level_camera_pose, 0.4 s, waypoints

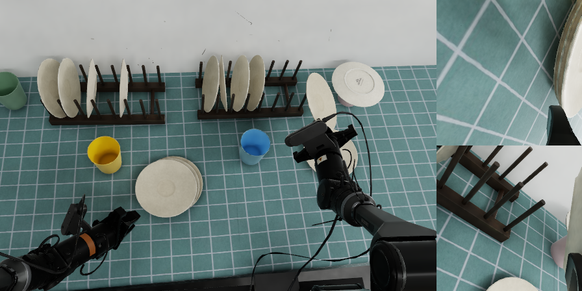R 302 739 410, 8 42 91, 75 -63 22, 3. L -129 841 197, 53 64 55, 42 -77 49, 27. Camera 910, 8 90 42, 100 -9 0
R575685352508542591575437522003 L468710299553564555542423549027

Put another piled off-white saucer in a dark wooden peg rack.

R561670368476531592593480531000 L469717302555558560539418543028
